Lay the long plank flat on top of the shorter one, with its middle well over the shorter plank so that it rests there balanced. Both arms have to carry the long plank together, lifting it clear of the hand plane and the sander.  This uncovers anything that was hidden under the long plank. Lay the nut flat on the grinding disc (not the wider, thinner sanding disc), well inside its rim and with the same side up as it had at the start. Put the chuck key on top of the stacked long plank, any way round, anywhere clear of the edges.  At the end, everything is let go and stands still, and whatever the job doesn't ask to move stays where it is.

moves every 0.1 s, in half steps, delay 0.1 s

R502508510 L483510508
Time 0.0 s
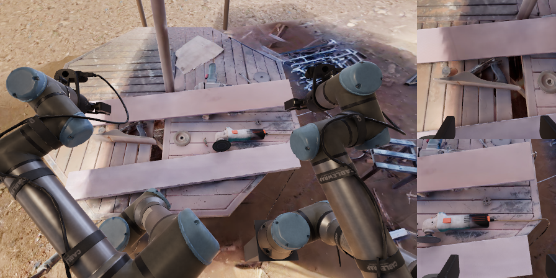C556 R584651386496588547600501506087 L403653380500589546600498504087

R507514519500498502500 L466520513499502496500
R511528536497496506500 L435540527499502494500
R514536544497496508500 L418550532497504492500
R520548559495494507500 L399562542499504490500
R523552566497494508500 L391566542498504490500
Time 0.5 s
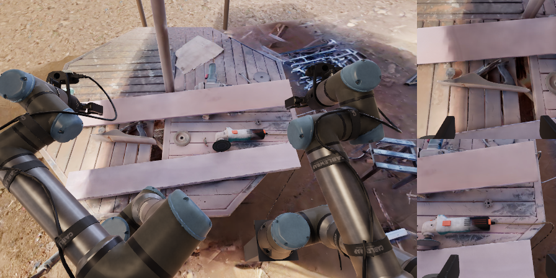C556 R586656393492589545600505508087 L391660384504589545600494502087

R525558575495492509500 L386568546498504490500
R523558576497494510500 L388568546498504490500
R525560576495492509500 L388566546498504490500
R525556576497492510500 L386566546499504490500
R525556576495492509500 L386566546498504490500
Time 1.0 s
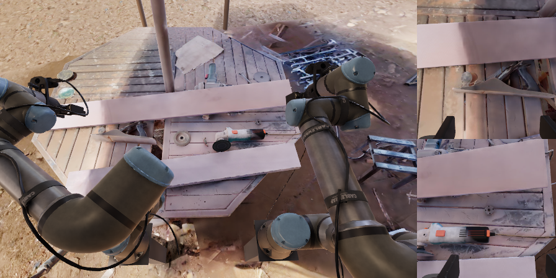C556 R591669409484589542598512513087 L366675394513589543599486500087

R525558578497494510500 L386566546498504488500
R523558578495494509500 L388566546498504488500
R525558578496494512500 L386568546498504490500
R525556576494492511500 L386568546499504490500
R525558576497492510500 L386568546498504490500
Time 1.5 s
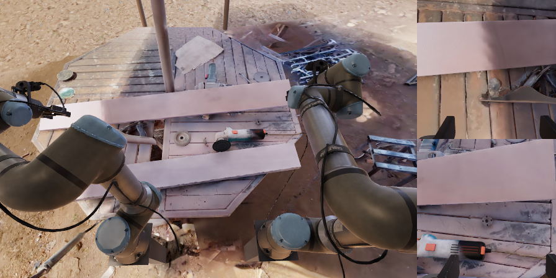C556 R597682426474589537596521517087 L341690404523588541597477497087

R525558576497492510500 L388568544498504490500
R525558578497494510500 L388568546498504490500
R525558578495494509500 L388568544498504490500
R523558578495492509500 L386568546498504488500
R525560576495492509500 L388568544498504488500
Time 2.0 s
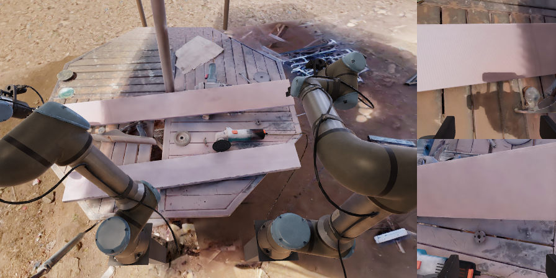C556 R602695443466588532593528522087 L316705415531587539595469494087

R525558575496492512500 L386570546498504488500
R526556573497494510500 L388570544498504490500
R524554570497494510500 L388570546498506490500
R519548561495494507500 L397564541498504490500
R516542553495494507500 L405560539499504490500
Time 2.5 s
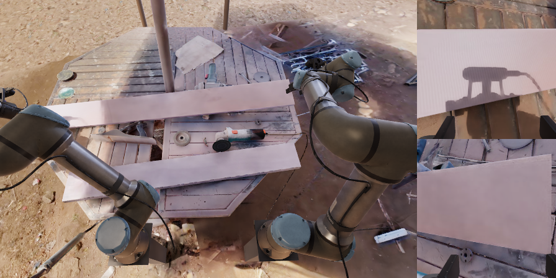C556 R608707460457586527590536526087 L291720425540584536591460492087

R511530536497496506500 L431546526499502494500
R510522528 L448536521499502496500
R504512513 L476518509
R503506508 L489510504
hold
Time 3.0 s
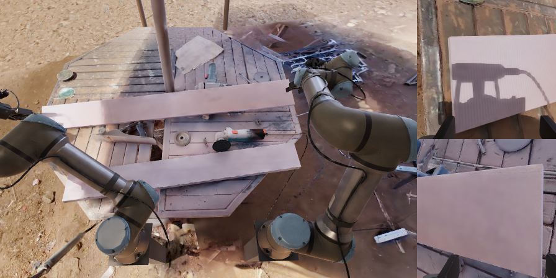C556 R610713466454585525588539527087 L278729430544583534589456491087

hold
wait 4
R498514514 L498512516
R498530530500498500500 L496528530
R495550546 L495552546
R493558549500496500500 L499566550
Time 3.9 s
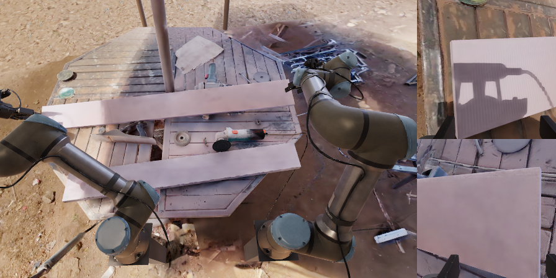C556 R610716470454585525588539528087 L277731433544583534590457491087

R490556541 L501562545
R490550529 L505554533
R489542519 L509546522
R490540515 L510546518
R485524508 L517532511
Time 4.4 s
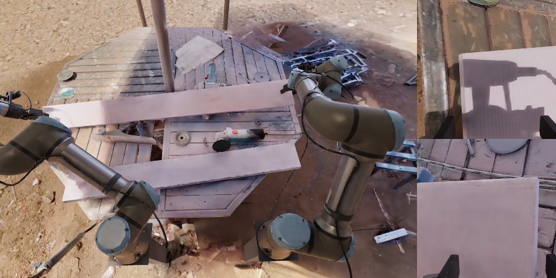C556 R608728477454585524587539529087 L278742441543583534590457491087

R480512501 L521518505
R479502495 L524504502
R482498495 L518496503
R488496498 L514498502
R490498499 L512498502
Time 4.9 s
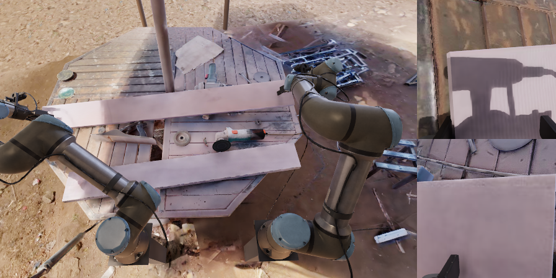C556 R605730478453585524587539529087 L281746441544583534590457491088

R494496499 L510498503
R494496497 L508498503
R494496499 L507498505
R494496499 L507498505
R494494499 L507498505
R494494499 L507498505
R494494499 L507498505
R494494499 L507498505
R492494499 L507498505
R492496499 L509498505
R492496499 L509498505
R492494501 L509498505
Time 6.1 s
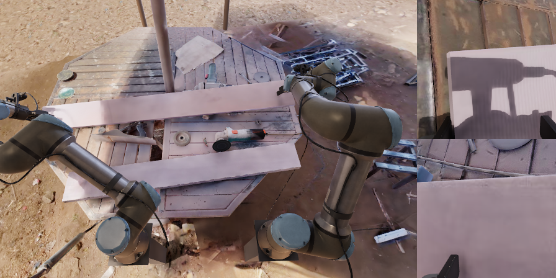C556 R605731477454585524587539529088 L282746441543583534590457491088

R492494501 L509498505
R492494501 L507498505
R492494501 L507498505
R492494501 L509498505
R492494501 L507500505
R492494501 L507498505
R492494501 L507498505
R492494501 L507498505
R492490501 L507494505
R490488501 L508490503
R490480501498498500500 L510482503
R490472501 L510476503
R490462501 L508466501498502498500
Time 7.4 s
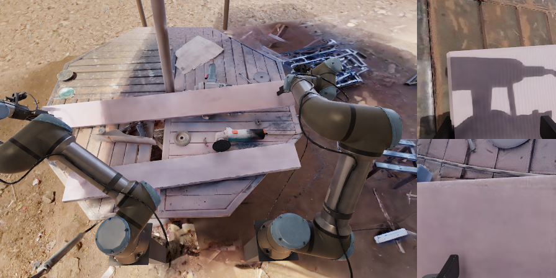C556 R605730477454586523588539528088 L282744441543583534590457491088

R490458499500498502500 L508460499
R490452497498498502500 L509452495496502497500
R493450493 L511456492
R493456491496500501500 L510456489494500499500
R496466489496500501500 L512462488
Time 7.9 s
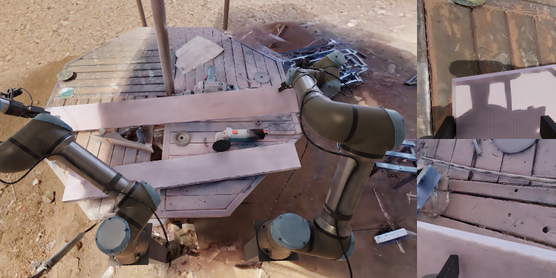C556 R605723476454586521587540528088 L283736439544584532589456491088

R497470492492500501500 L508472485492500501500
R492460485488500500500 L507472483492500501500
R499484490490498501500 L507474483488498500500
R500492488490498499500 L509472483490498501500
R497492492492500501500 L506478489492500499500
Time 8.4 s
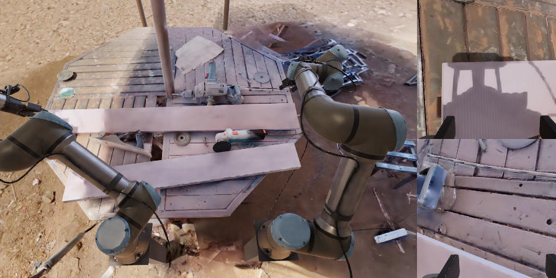C556 R604718474454587515587542526087 L285730436544586526589456495087

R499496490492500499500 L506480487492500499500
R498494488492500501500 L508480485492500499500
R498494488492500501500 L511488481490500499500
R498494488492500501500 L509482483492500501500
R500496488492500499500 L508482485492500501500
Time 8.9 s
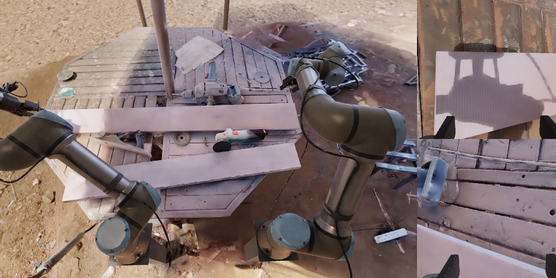C556 R604716472453588510587543523087 L286725433545587521589455497087

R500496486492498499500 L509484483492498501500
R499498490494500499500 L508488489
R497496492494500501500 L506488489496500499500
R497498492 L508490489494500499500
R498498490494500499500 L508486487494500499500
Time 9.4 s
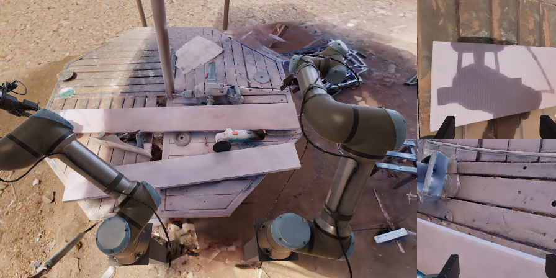C556 R604715469453588505587545521087 L287722429544588517589455500087

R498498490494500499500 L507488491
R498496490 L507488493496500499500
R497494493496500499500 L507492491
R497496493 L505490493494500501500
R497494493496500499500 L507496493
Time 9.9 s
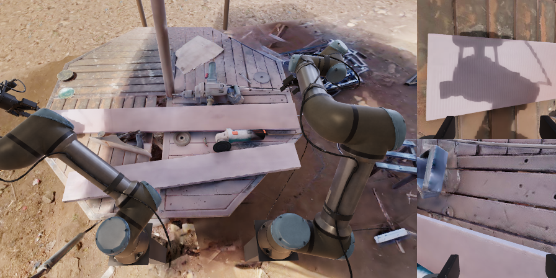C556 R604716467454589502587545519087 L289719427544589514589455502087

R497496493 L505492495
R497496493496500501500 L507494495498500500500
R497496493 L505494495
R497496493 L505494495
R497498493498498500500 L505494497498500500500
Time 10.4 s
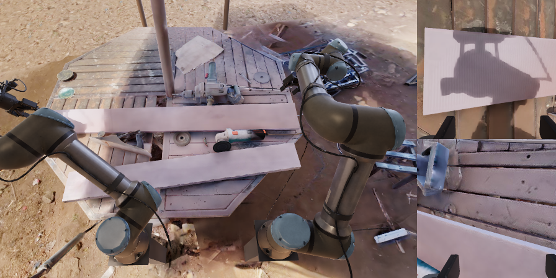C556 R603715466453588500587546518087 L290719426544589512590456503087

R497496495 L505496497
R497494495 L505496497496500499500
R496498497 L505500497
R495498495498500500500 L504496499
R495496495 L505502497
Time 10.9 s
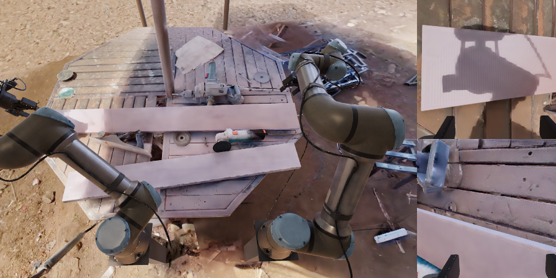C556 R603715465453588499587546518087 L291717425544589510590456503087

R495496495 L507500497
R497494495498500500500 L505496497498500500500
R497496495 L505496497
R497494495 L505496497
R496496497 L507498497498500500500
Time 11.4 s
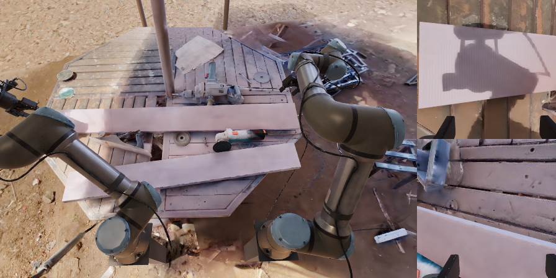C556 R602715464453588497587547518087 L292717424544589509589455504087

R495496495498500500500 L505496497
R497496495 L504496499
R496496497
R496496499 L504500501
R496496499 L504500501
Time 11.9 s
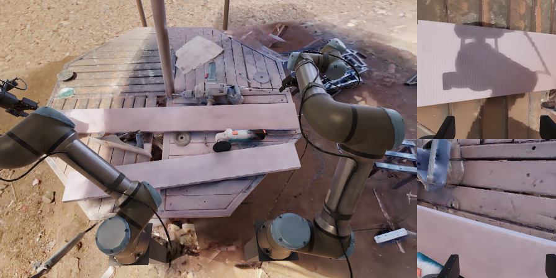C556 R602714464453588496587547517087 L292716424544589509590456504087

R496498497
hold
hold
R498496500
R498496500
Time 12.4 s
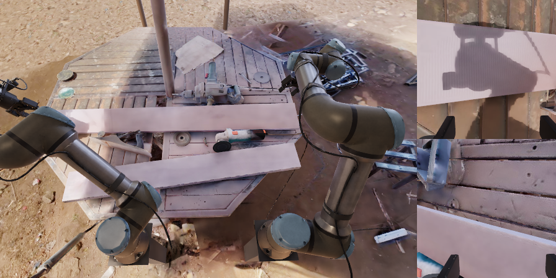C556 R601714464453588496587547517087 L293716424544589508589455504087

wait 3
R507502483502502498500 L493506505
R513506468504504499500 L486514510506500501500
R527516441506506499500 L475526519510502499500
R533520426508508501500 L469538522514504498500
R542526405510510499500 L457540528518504499500
R544526395512512500500 L457548530520504499500
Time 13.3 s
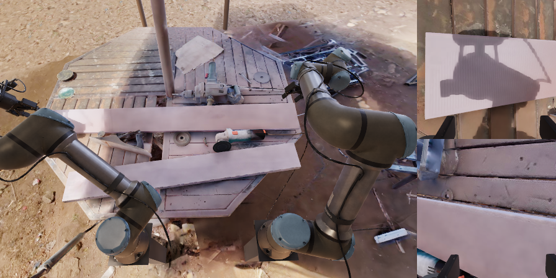C556 R605717453454589502588545515087 L288720427544589514590455500087

R543526401512512500500 L457544528518504499500
R537524412510510499500 L464540525516504498500
R527516439508506499500 L473530516510502498500
R519512454506504499500 L480526513508502499500
R511506477 L487516506
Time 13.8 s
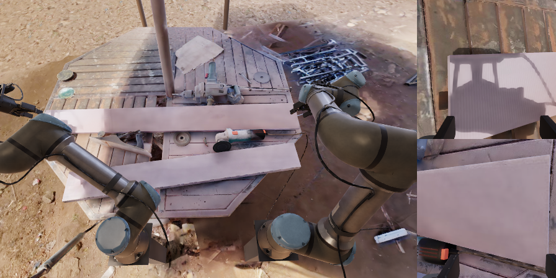C556 R613722434455588512589544513087 L281727433545586524589455492087

R504504488 L494512501
L498506498
L498506498
L500506498
L498504498
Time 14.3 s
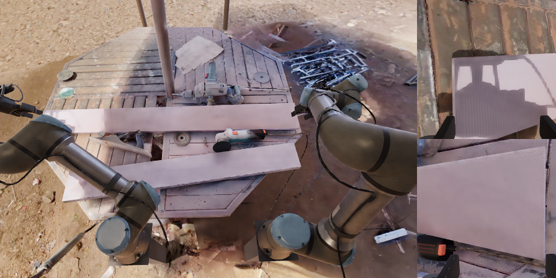C556 R614723432455588514589543512087 L280728434545586525589456491087

L500506498
hold
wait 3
R501512510 L499514508
R501526518 L498528514
R503546533500498502500 L500548526
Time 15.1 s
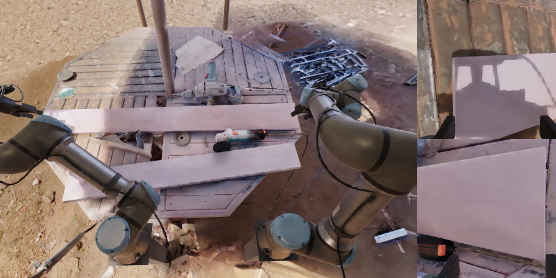C556 R614724433455588514589544512087 L280729434545586525589456491087

R502558541 L501560533498502500500
R500558538500496502500 L504560531
R498554530 L504554525
R497546520 L508546515
R496544516 L508544511
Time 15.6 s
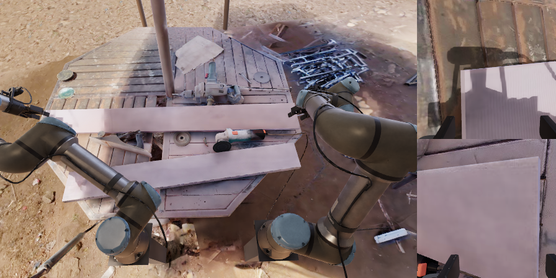C556 R615735440454588513588544514087 L280740440545586524589456490087

R495538509 L509540507
R493536507 L509538505
R486524502 L516526504
R478514499 L524514502
R476506496 L524502502
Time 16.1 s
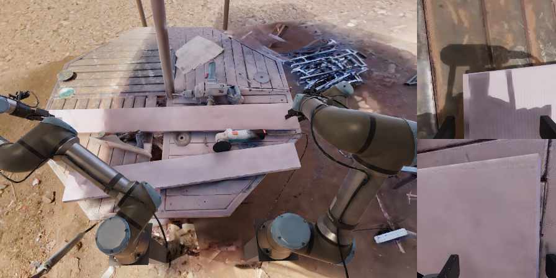C556 R613742442454588513588544514087 L282747441545586524589456490087

R480500499 L520496501
R486500500 L512498502
R490500501 L512498500
R490500501 L508496501
R490498501 L508496501
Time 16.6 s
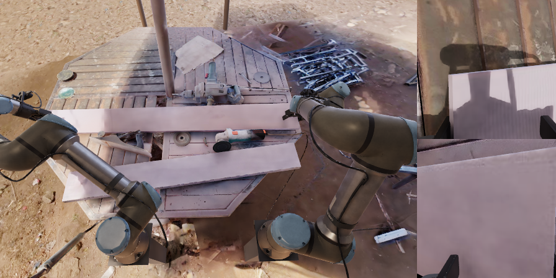C556 R610742441454588513589544514088 L285748441545586524589456490088

R490498501 L508496503
R492498501 L508498503
R492500501 L508498503
R492500501 L508498503
R492500501 L508498503
R492500501 L508498503
R492498501 L508496503
R492496501 L508494503498500498500
R490492502 L507490505496500497500
R490488502 L507488505
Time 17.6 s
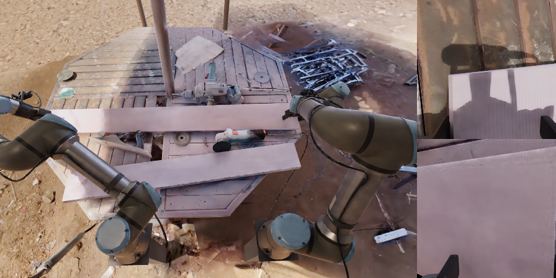C556 R610742441454588513589544514088 L285746441545586524589456491088

R491484505498500502500 L509490507494502499500
R491482507496500501500 L509486507
R491478509494498501500 L509480507494502499500
R491476509494498501500 L509478507494500499500
R491472507494498501500 L511474508492500499500
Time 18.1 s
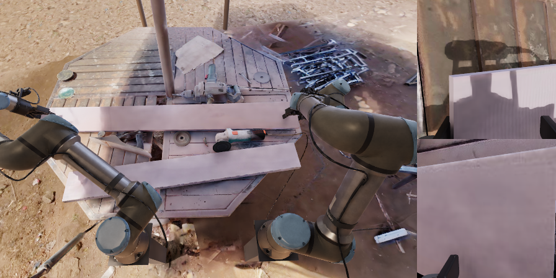C556 R610740442454588510589545512088 L284743441544587521590456492088

R491472505493500503500 L511472508490500499500
R491468505493500503500 L511470506490502499500
R491466505493500503500 L511470506490502499500
R491464505494500501500 L512468504492502499500
R491466505492500501500 L511466506492500499500
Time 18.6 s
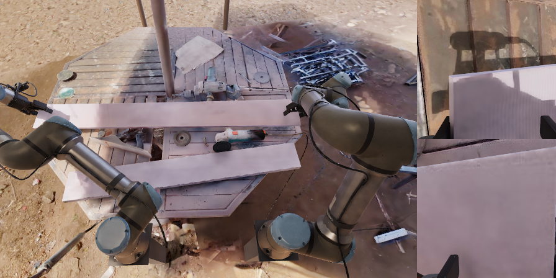C556 R610735442454588505588546509088 L284736442544589515590456495088

R491470505492498501500 L512470504492500499500
R491472505493498503500 L511474506492500499500
R492484503 L512488504494502497500
R492492503 L511496506
R492498503 L511500508
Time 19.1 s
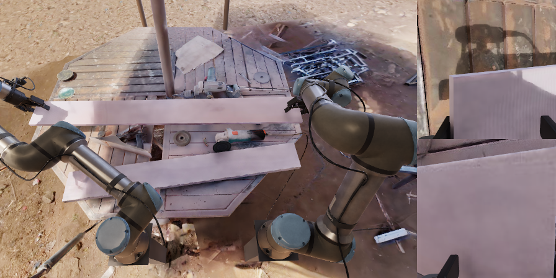C556 R610729442454589500588546507088 L284730442542590511590458498088

R492498503 L511500508
R492498503 L511500508
R492498503 L511500508
R492496503 L511500508
R492496503 L511500508
R492498503 L511500508
R491498505 L511500508
R491496505 L511500508
R492496503 L511500508
R492496503 L512500504500500498500
R492496503 L512500502
R492494501 L514498500
R492492499 L512492498
R492492499 L512486500
R492488497 L513484496
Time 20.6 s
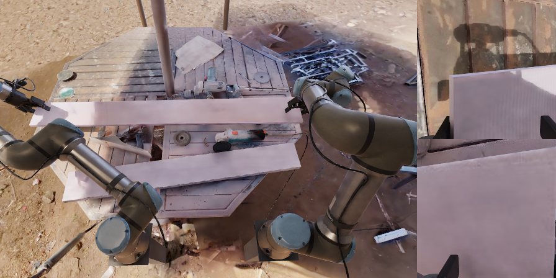C556 R610729441454589500588546507088 L285731441543590511590457498088

R494486497 L513486494
R494486497 L513486492
R494490499 L510488498
R494492501 L510490499
R494490501 L510490501
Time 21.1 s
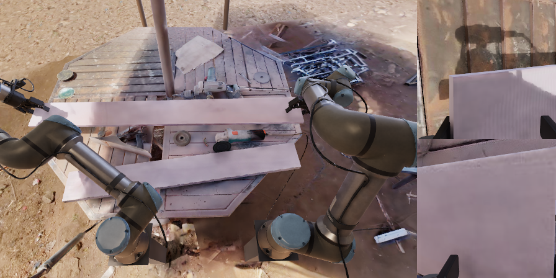C556 R610728440454589500588546507088 L285729439543590511590457498088

R492490501 L508490499
R492490499 L508490499
R494490501 L508488499
R494492499 L508488499
R494492501 L508490501
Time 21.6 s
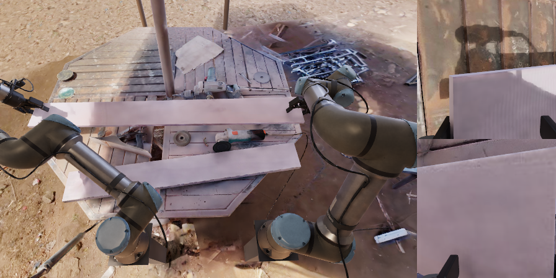C556 R611727440453589500588546507088 L285729438543590511590457498088

R493492503 L508492501
R492494503 L508494503
R492494503 L508494503
R492494503 L508492503
R492494503 L508492503
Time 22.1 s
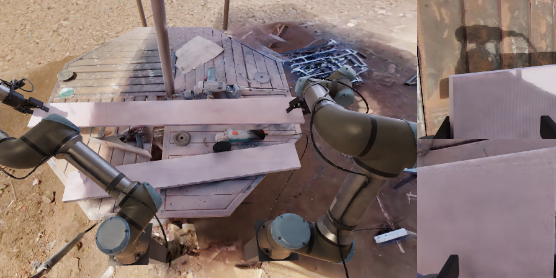C556 R611727440453589500588546507088 L286728437543590511590457498088

R492494503 L508492503
R492494503 L508492503
R492494503 L508492503
R492494503 L508492503
R492494503 L508492503
R491494505 L507494505
R492494503 L510492501
R494492501 L510490499
R494488499 L511490494
R495486495500498502500 L511486494
R497484493 L512484488498500498500
R499484492 L514480486
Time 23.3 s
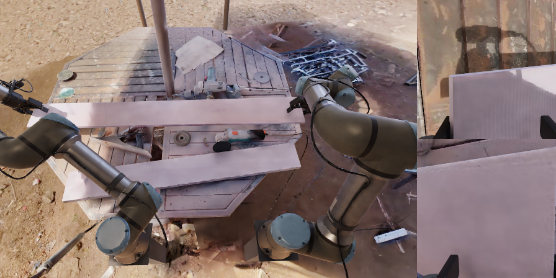C556 R611726439453588499588547507088 L286728436543590511590457498088

R499480492 L515478480
R499478490 L516478476500498500500
R500480488500498500500 L514478474
R502482486 L516478474
R499486490 L513482484
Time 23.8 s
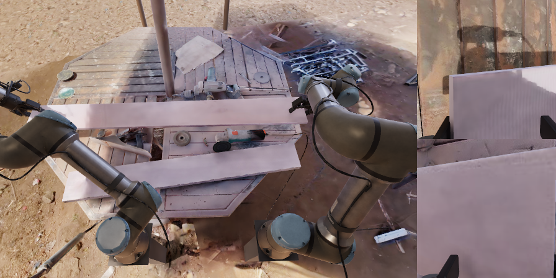C556 R613723436454589499588546508088 L287724430543590511590457499088

R499484490 L513484484
R499486490500498502500 L513484480
R499486492 L513486482
R499488492 L513484482500498500500
R499484490 L513486482
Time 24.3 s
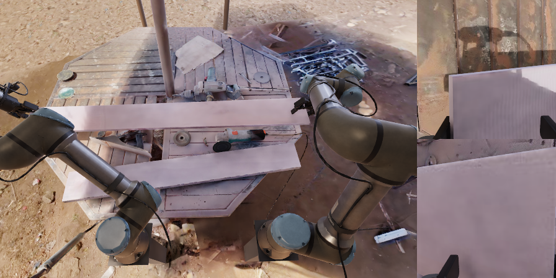C556 R614721433454589498588546508088 L289722425543590511590457499088

R499486490 L513486482
R498488490502498502500 L513486482
R499490490 L513486480
R499490490 L513486480
R498490490 L513488482
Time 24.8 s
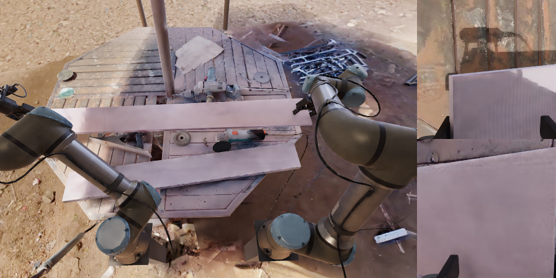C556 R615719430454589498588546509088 L290721420542590511590457500088

R498490488500498502500 L513490478
R498490488 L513490480500498498500
R500490488 L513490482
R500490488 L513490480
R503492482 L516490472
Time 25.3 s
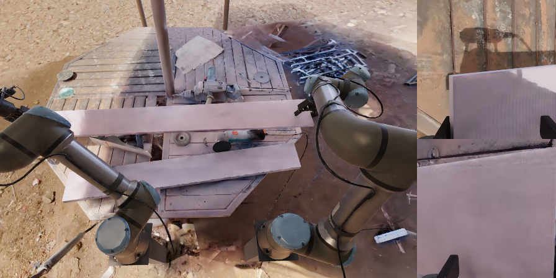C556 R616718428453588497588547510088 L291720415543590512590457501088

R503494482500498500500 L517490470
R503492482 L516490472
R501492482 L515490470498498500500
R501492482 L514490472
R500494488500498502500 L513492480
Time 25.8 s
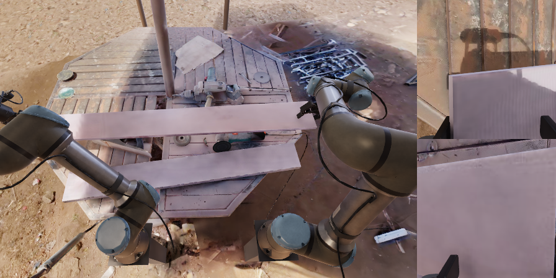C556 R618718423454589497588546510088 L293719408542590512590457502088

R500494488 L513494480
R500496486 L513496478
R503496482 L515496470
R503496482 L517494470
R503496482500498502500 L517494470
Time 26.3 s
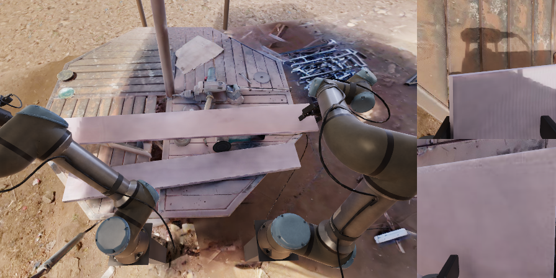C556 R620717420454588496588547511088 L295718402542590512590457503088

R501496482 L515494470500498498500
R501496482 L514494472
R500496486 L513494480
R500496486 L513494480
R500496486500498502500 L514496476
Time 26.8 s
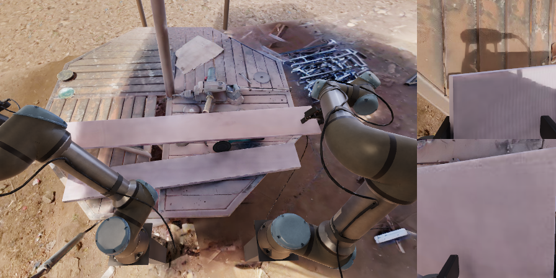C556 R621717416453588496588547511088 L297718396542590512590457504088

R503496482 L515496468
R503498482 L517496470498498500500
R503496482 L514496472
R503496482500498500500 L515496470
R503496482 L515496470
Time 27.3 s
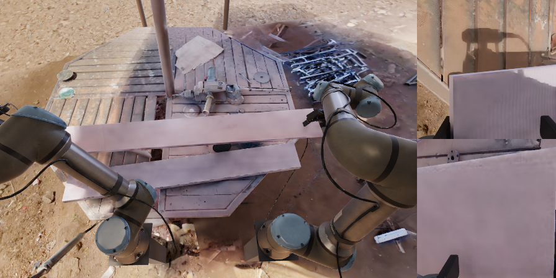C556 R623717412453588495587547512088 L298718389542590512590457505088

R500498486 L513496478
R500498486 L513496480
R500496486 L513496478
R503496480500498502500 L515496470
R503496480 L515494470500498498500
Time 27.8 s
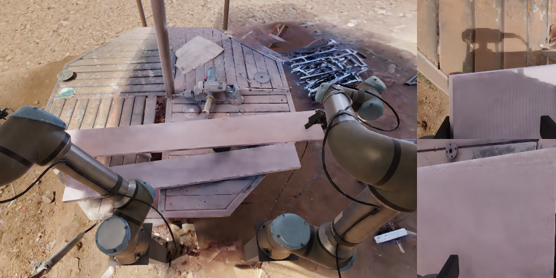C556 R624717408454589495588547512088 L300718383542590512590457505088

R503498480 L515496470
R503498482 L515496470
R503496482500498502500 L515496470
R500496488 L513496478
R500496486 L513496478
